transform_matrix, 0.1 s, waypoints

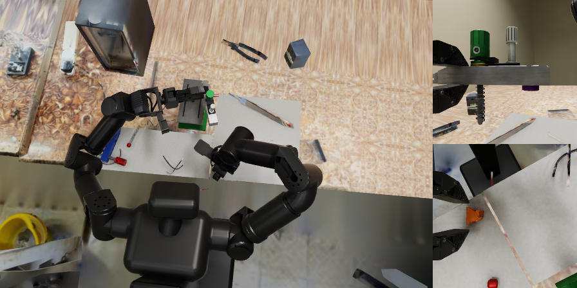R 263 -132 41, 1 6 -100, 89 -46 -1, 42. L 520 -38 264, 37 -93 -9, 4 11 -99, 26. Camera -20 -146 1445, 28 3 -96, 13 -99 0
right matrix: 0.459 0.888 0.013 0.263 0.887 -0.459 0.055 -0.132 0.055 -0.014 -0.998 0.041; gripper: 0.042
left matrix: -0.930 0.040 0.366 0.520 -0.360 0.114 -0.926 -0.038 -0.079 -0.993 -0.091 0.264; gripper: 0.026

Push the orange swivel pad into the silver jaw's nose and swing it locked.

right matrix: 0.457 0.889 0.011 0.263 0.888 -0.457 0.054 -0.132 0.053 -0.015 -0.998 0.033; gripper: 0.041
left matrix: -0.929 0.040 0.367 0.520 -0.361 0.113 -0.926 -0.038 -0.078 -0.993 -0.091 0.263; gripper: 0.000
